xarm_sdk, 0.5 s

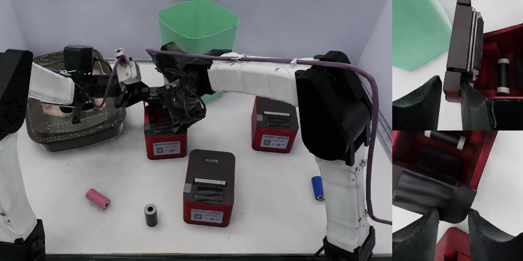R 345 23 113, 50 23 -84, 44 -90 2, 33. L 445 114 133, 35 -91 -24, -88 -22 -43, 18. Camera -243 3 699, 69 -2 -72, -1 -100 2
right.set_servo_cartesian([344.8, 23.2, 113.0, 178.9, -33.2, 26.7])
right.set_gripper_position(308)
left.set_servo_cartesian([444.7, 114.5, 132.8, -119.3, -60.6, -132.9])
left.set_gripper_position(168)

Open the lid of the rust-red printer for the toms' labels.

right.set_servo_cartesian([336.5, 16.2, 85.2, 177.5, -28.9, 27.5])
right.set_gripper_position(303)
left.set_servo_cartesian([466.4, 118.9, 134.3, -174.3, -77.1, -78.2])
left.set_gripper_position(166)
